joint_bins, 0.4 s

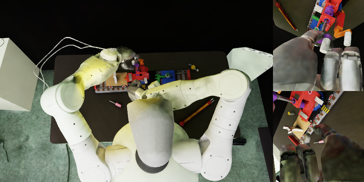R joints 130 -19 -36 125 -124 23 -15, 372 32 254, 65 -14 -75, -21 -98 0, 17, tips -30 -83 197, -26 -104 195, -15 -76 99, 4 -80 92, 22 -87 79. L joints 135 -20 -62 90 -46 -4 10, 510 43 262, -13 -30 -94, 92 -40 0, 15, tips -31 92 191, -30 115 191, -12 79 97, 5 80 91, 24 86 80. Camera 3 52 1301, 32 -1 -95, -7 -100 -1

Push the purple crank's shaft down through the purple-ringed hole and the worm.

128 128 128 128 128 128 128 54 128 128 128 128 128 128 128 128 128 128 128 128 128 128 128 125 129 128 127 127 126 128 0 128 128 128 128 128 128 128 128 128 128 128 128 128 128 128
